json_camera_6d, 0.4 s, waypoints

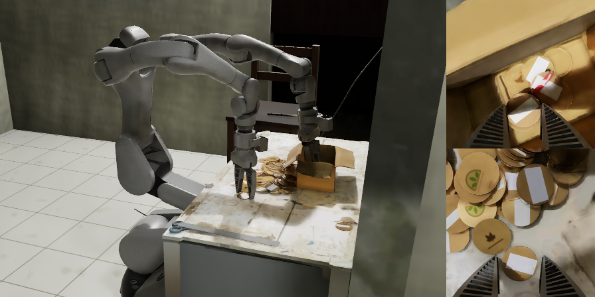R 81 161 1835, 1 94 35, 60 27 -75, 63. L 371 71 2012, 17 96 22, -59 28 -76, 51. Camera 796, 0 -94 -34
{"right": {"position": [0.081, 0.161, 1.835], "rotation": [0.798, -0.217, 0.562, 0.603, 0.272, -0.750], "gripper": 0.063}, "left": {"position": [0.371, 0.071, 2.012], "rotation": [0.790, 0.001, -0.613, -0.589, 0.280, -0.758], "gripper": 0.051}}

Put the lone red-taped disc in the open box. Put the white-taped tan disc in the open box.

{"right": {"position": [0.081, 0.162, 1.835], "rotation": [0.797, -0.217, 0.564, 0.604, 0.272, -0.749], "gripper": 0.057}, "left": {"position": [0.371, 0.071, 2.012], "rotation": [0.790, 0.001, -0.613, -0.588, 0.281, -0.758], "gripper": 0.063}}
